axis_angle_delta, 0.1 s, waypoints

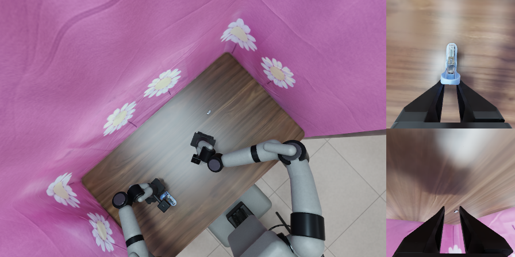R 443 -160 53, 19 -35 -92, 89 46 1, 31. L 378 176 52, -43 -5 -90, -8 100 -1, 23. Camera 447 -86 1205, 5 -5 -100, -67 -75 0

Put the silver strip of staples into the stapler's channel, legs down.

right position: 3.3 -4.6 0.0; rotation: -0.02 -0.04 -1.00 9.0; gripper: 3.0
left position: 0.0 0.0 0.0; rotation: 0.10 -1.00 -0.02 0.1; gripper: 2.2
